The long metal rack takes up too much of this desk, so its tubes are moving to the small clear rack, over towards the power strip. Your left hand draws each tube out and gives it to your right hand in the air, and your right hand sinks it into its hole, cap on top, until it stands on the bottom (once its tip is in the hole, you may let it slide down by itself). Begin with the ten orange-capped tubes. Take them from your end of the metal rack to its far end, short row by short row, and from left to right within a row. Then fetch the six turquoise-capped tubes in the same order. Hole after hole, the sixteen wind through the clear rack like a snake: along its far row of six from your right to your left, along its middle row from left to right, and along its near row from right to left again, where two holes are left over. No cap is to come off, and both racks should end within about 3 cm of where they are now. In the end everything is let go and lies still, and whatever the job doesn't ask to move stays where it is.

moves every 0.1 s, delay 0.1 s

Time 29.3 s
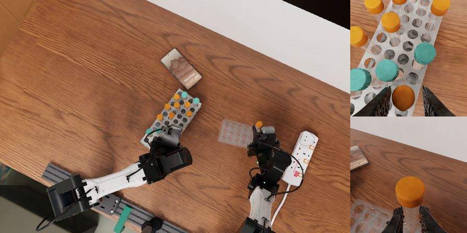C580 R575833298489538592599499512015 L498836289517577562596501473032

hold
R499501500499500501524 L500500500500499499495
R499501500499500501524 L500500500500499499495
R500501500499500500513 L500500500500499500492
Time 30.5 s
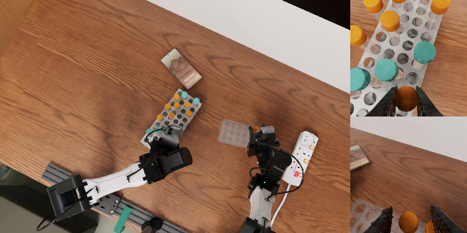C580 R574833298488539591599499513038 L498836289517577562596501473020

R502473502 L510465503502500495500
R500462500503500499500 L511454504502500494500
R496450497504499498500 L509443504503500493500
R493439497506497497500 L508436503503500493500
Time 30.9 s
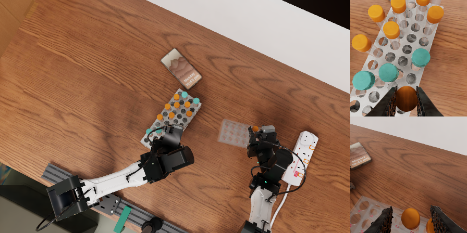C580 R574832297487544589599503513038 L499830289516577561596502473020

R489432495509495496500 L506434503503500493500
R484432493510493496500 L503437502502500494500
R477443490510490496500 L503443501502503496500
R473451488510488496500 L505446501502506496500
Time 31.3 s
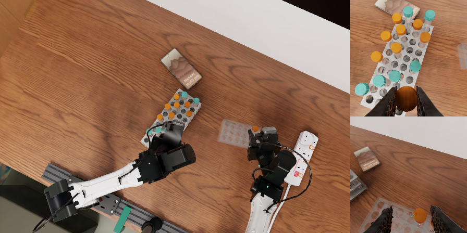C580 R571820293485545588599505515038 L500814289517577561596501472020

R467462486510485497500 L509457499502515497500
R463469483509484497500 L512468497501523499500
R459478479507483498500 L518478495501534500500
R457485476506483499500 L526480493502542498500
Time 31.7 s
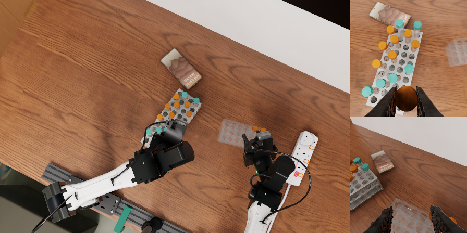C580 R563813288476542587597503525038 L502805289526577558592500460020

R458487476506483499500 L533477490503551497500
R459487475506483499500 L536479486505557498500
R461487477507484499500 L540482483505562498500
R463487478507485499500 L544481481506566497500
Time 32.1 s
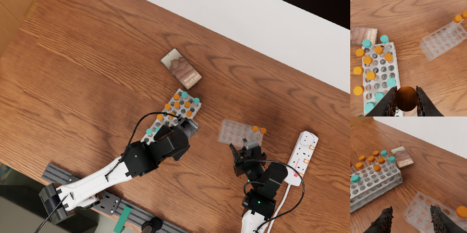C580 R552812281464542583592504538038 L511801289550576542566497425020

R466488480506486499500 L546482481506567496500
R469489481506487499500 L544483479507567495500
R472489488506489499500 L539485478506563493500
R474490493506490499500 L536485479506559491500
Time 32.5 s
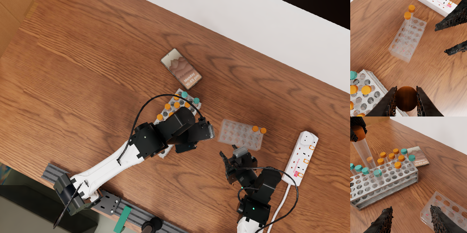C580 R544811276455541579588504548038 L524800287564577506513497401020

R476491502505493499500 L529488482504550491500
R478492507505495500500 L524490485504543490500
R481492512504497500500 L516494489502532491500
R485496514 L510497492501523493500
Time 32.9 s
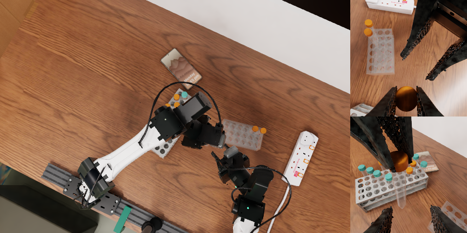C580 R537810277449539577584500555038 L532801282559577475467495406020

R490497513 L505495496500514494500
R494492511 L504492498501509493500
R497488508503501500500 L503490500500505493500
R498486507504501500500 L503490500500504494500
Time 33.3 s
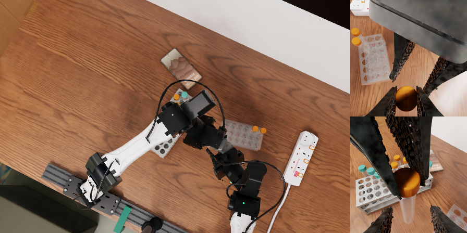C580 R534813279449540576583503555038 L534803280556576468455496411020

R498485506505500500500 L502490500500503495500
R498485505505500500500 L503490501500503495500
R498485505505500500500 L503491501500502496500
R498485505505500500500 L502494500499501497500
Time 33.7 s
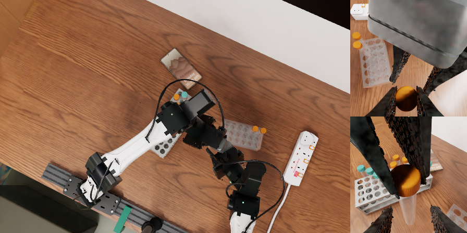C580 R534813280449540576584502555038 L534801281558574467453498412020

R498487504504500500500
R499490502
R500494501
R500495500
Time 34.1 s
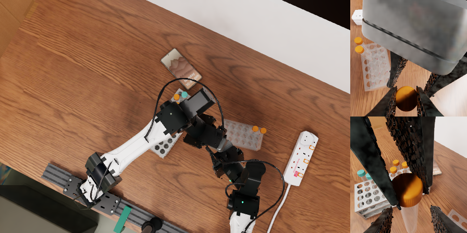C580 R533810281449538577584501555038 L535800280559573466452498412020

R500496500 L500502501
R500497499 L500502501
R500497499
R500498499
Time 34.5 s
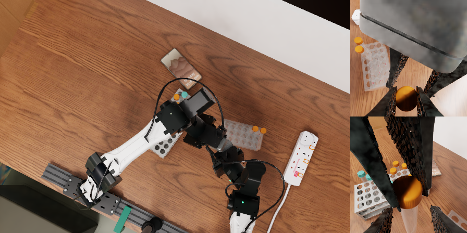C580 R533809281449538577584501555038 L535800280559573466452498412020

hold
hold
hold
R500500500500500500495
R500501500500500500495
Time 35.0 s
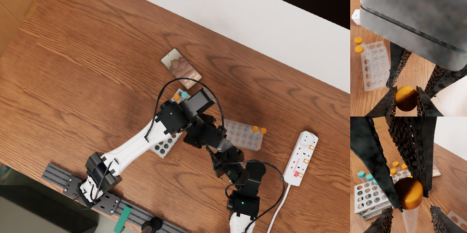C580 R533809281449538577584500555037 L535800280559573466452498412020

R500500500500500500492
R500501500499500500492
R500501500499500500492
R500501500499500500492
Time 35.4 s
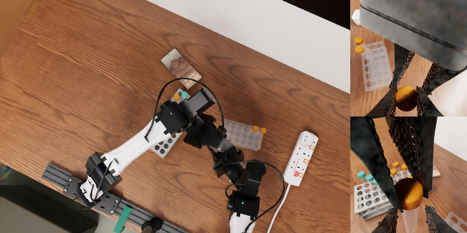C580 R533809281449537578584500555026 L535800280560573466452498412020

R500501500500500500492
R500500500500500500492
R500501500500500500492
R500501500500500500494
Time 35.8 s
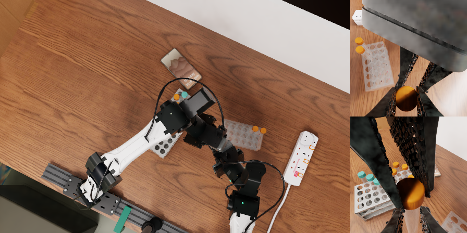C580 R533809281449537578584500555015 L535800281560573466452498412020

R500501500500500500494
R500501500500500500495
R500501500500500500495
R500501500500500500506
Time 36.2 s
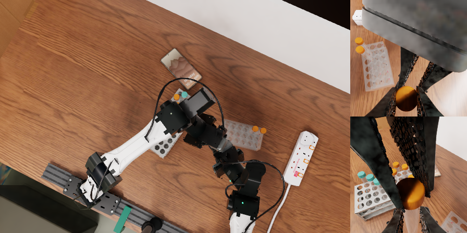C580 R533809281449537578584500555014 L535800281560573466452498412020

hold
hold
hold
L499501500500500501514
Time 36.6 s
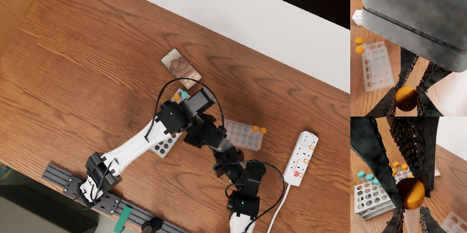C580 R533809281449537578584500555015 L535800281560573466452498412020

L499501500500500501513
L499500500500500501507
hold
hold
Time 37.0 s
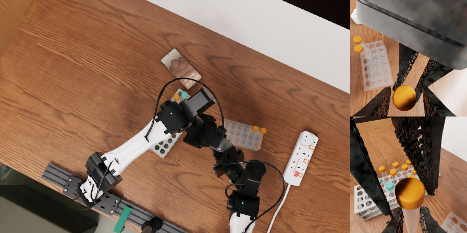C580 R533809281449537578584500555015 L534800280559573465452497412033

L501498501
R502499499 L497495503
R505496499501500500500 L494493505
R514494502501502500500 L484489512502497497500
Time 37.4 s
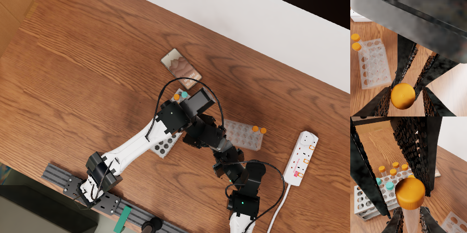C580 R533809281449537578584500555015 L533801280558574465453495412033

R522492505502504500500 L476485518503494496500
R536492515503509500500 L463486522503485495500
R544493524503513500500 L454483524505478493500
R552502532502518501500 L444491527504469492500
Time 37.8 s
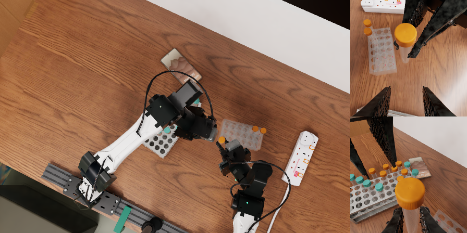C580 R541807284455535582587498549015 L526801289562573473463497407033

R558508536501522502500 L439502530502463493500
R558525533497523504500 L437528531499460495500
R555538528495523505500 L439546531497460496500
R544543519495519504500 L447560524495465497500
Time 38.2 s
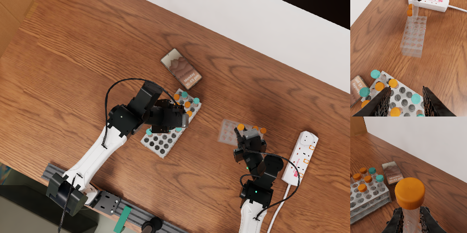C580 R557811295472532590595496531015 L506804301575566505500507400033

R534543511495515504500 L454564520495469498500
R522540503495510504500 L470555510496479499500
R515540498495506504500 L481545503497487500500
R511529498496504503500 L491522500499493499500
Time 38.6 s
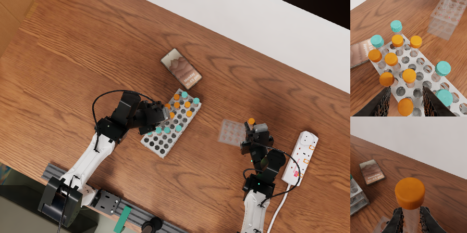C580 R566820300483532593598497519015 L493825308572565525529504404033

R509519499497503502500 L495510499499496500500
R507513499498502501500 L497502499
R506512498498502501500 L498501499
R506512497497502502500 L498501499
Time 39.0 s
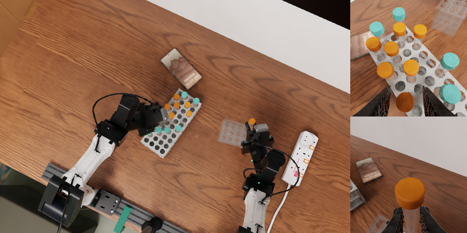C580 R567823300484531594598497518015 L492829308571565527533503406033

R506512497497502502500 L498501499
R505513497497502502500
R505513497497502502500 L499498499
R504511497497501502500 L499497500
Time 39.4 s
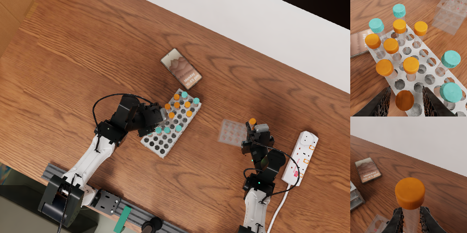C580 R567824300484532594598498517015 L491830307570566527533503406033

R502507498 L500496500
R501503499 L500497500
R500503499
R500503499
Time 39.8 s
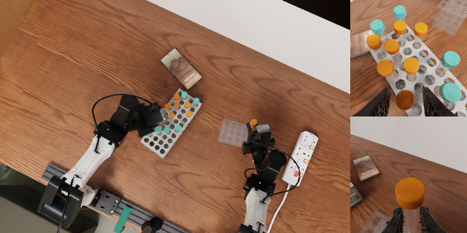C580 R568825300485533593599499516015 L491830307571565528534503406033

R500502499
hold
hold
hold
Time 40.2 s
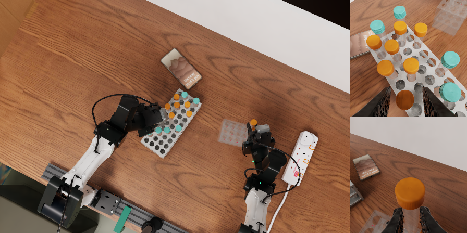C580 R568826300485534593599499516015 L491829307571565528534503406033

hold
R500502500 L500503501499500500500
R500503501 L500506501498499500500
R500508501499500500500 L500512501496499501500
R500511502499499500500 L499519501494499502500
R500512503499499500500 L499521501494500503500
R500512503499499500500 L499521500494500503500
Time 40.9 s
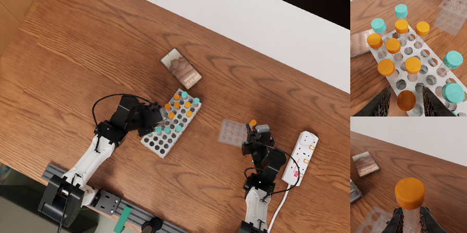C580 R568830300485536592599501516015 L491831308570566528535502406033

R499508502 L500515499496501502500
R499505502500498499500 L500511499497501502500
R499501501 L501509499
L501508499
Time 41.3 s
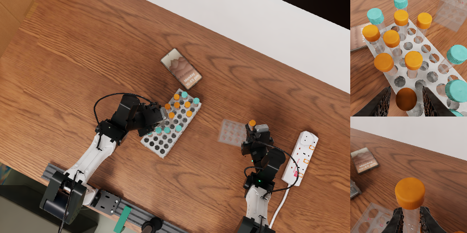C580 R568833300484537591599502516015 L491833308569567526535501406033

L501508500
L501508499
R499500502 L501506500
R499500502 L501502500
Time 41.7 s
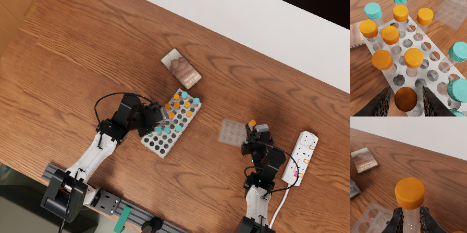C580 R568833300484537591599502516015 L491835308569568525535499406033

hold
hold
hold
hold
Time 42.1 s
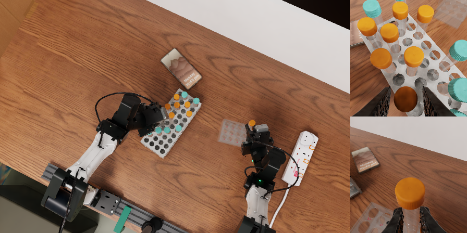C580 R568833300483537591598501518015 L491836308568569525535499406033

L501498500
L501498500
L501498500
L501498501
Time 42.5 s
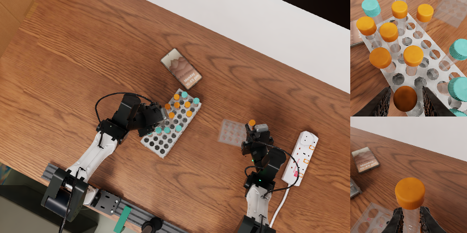C580 R568833300483537591598501518015 L491836308568569524534499406033

L501498501
R500499500501501500524 L501498501500500499495
R500499500500501500524 L501498500500500499495
R500500499500501500513 L501498500500500499492
L501498501500500499492
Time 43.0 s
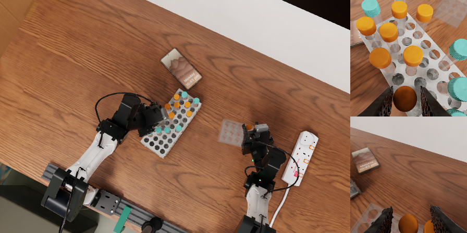C580 R568833300483537592598501518037 L491836308568569524534499406027

L501498501500500499492
L501498501500500499492
L500498501500499500492
L500498501500499500495
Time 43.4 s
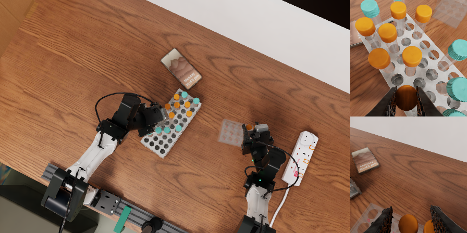C580 R568833300483537592598501518037 L491836307569569524534499406020

L500498501501499500495
R501492501501500499500 L503488505502500499506
R502484503 L504477508504500498500
R500473501 L504465508504500498500
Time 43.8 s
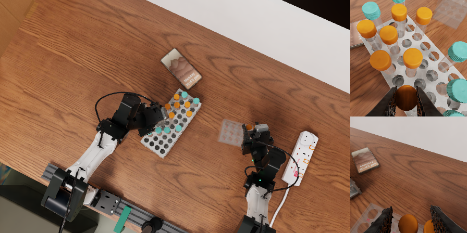C580 R568833300483537591598501518037 L491835308569568524534499406020

R499463500 L502458505504500498500
R495450497504497498500 L501447503505499497500
R491439496506495497500 L499440502506499497500
R485434491508492497500 L498439501505499497500
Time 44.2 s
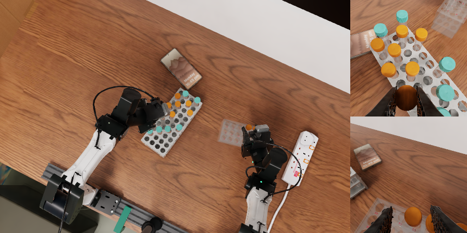C580 R567830297483543589598505517037 L492823309569568524534499406020

R479434487509489496500 L496442499503500498500
R472445483509486496500 L495448498
R468453481509484496500 L496450498503500499500
R464464477508482497500 L503458495504503499500
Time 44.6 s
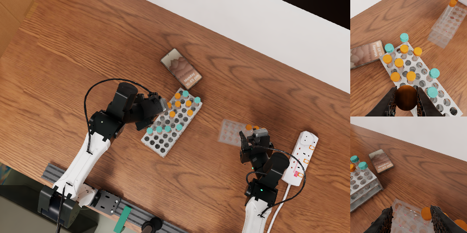C580 R562817291477542588597505523037 L491806309569568524535499406020

R460475473507481497500 L509465491504507499500
R457483471506481498500 L525478482503515500500
R457489470505481498500 L539488475502522502500
R460489472505482498500 L554497467502530503500
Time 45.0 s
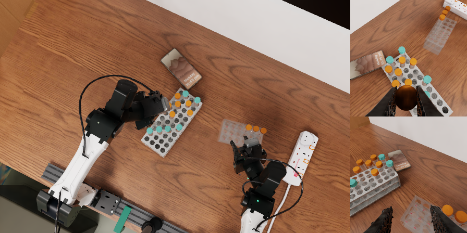C580 R553812283466540585593504536037 L495794306571567521528501404020

R463488474505483498500 L560499463503535503500
R467488480505484499500 L564500459503538502500
R469489485505486499500 L564501457504539501500
R472491495505489499500 L558506460503537501500
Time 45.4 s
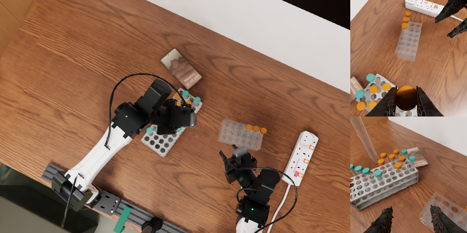C580 R544811276456540580588503547037 L516794295571570494492500400020

R473492502504491499500 L551510462503534501500
R477492509504494500500 L537515471501526502500
R482493514503496500500 L525519476500521502500
R487497514 L512513485500513501500
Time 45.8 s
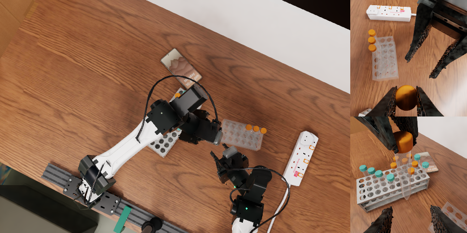C580 R536810277450538578584500554037 L532798284562573472461498408020

R491496512 L506507491500508500500
R494491509 L502501495500504499500
R496488507 L502500495500503499500
R497487506 L501502495
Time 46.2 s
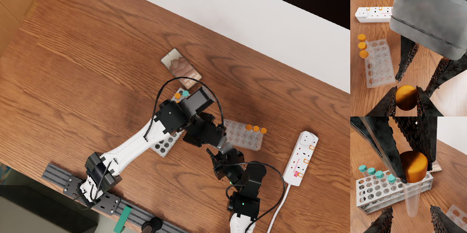C580 R534812279449540577584502554037 L534800282560573468454498411020

R497487505503499500500 L501502495
R497486505503499500500 L500502497
R497486505503499500500 L500502498
R498488504503499500500 L500502499
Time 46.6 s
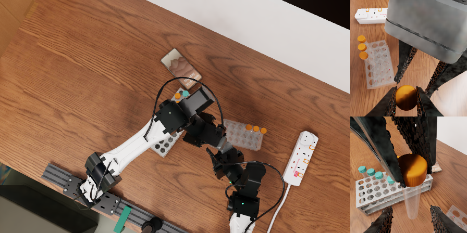C580 R533811280450539577584501554037 L534800282560573467453499412020

R499493502 L500503499
R499496501 L500503499
R499497500 L500503499
R499498500 L500503499
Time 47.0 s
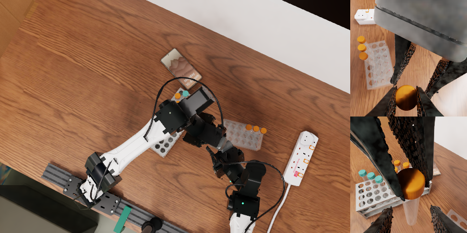C580 R533809281450538578584500554037 L534799281560573467453499412020

L500503499
L500503500
L499502500
L499502500
hold
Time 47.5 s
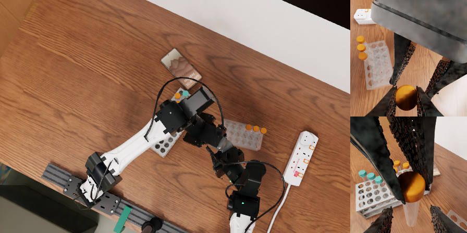C580 R533809281449538578584500554038 L535800281560573467453498412020

hold
R499500500500499500495
R500500500500499500495
R500500500500500500492
R500501500500500500492
R500502500500500500492
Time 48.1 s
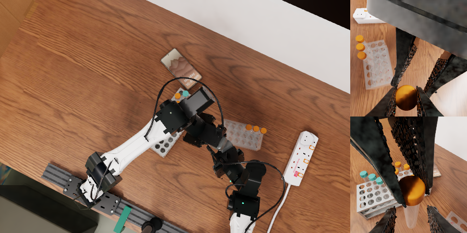C580 R533808281449537577583500555029 L534800281559573466453498412020

R500502500499500500492
R500502499499500500492
R500502499499500500492
R500501499499500500492
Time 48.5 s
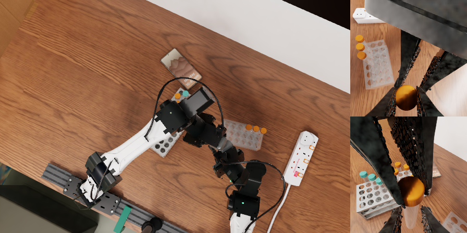C580 R533809281449537577583500555017 L534800281559573466453498412020

R500501499500500500494
R501501500500500500494
R501501500500500500495
R501501500500500500506
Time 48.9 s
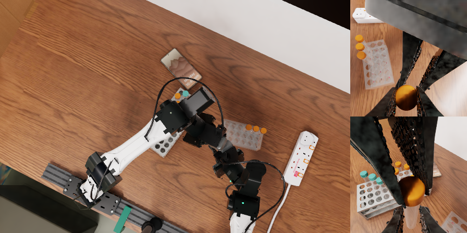C580 R533809281449537577583501555015 L534800281559573466453498412020

hold
hold
hold
hold
L500499500500500500514
